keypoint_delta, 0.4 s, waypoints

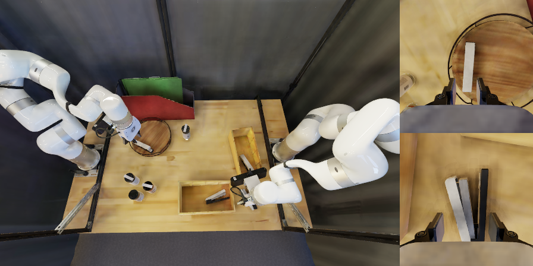R 244 977 90, -1 100 -1, 95 1 30, 60. L -323 842 373, -1 100 -3, 41 3 91, 30. Camera 1002, 0 90 43, 100 0 0

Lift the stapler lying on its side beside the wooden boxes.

R503508498553500517447499484 L508425513517502481557490464
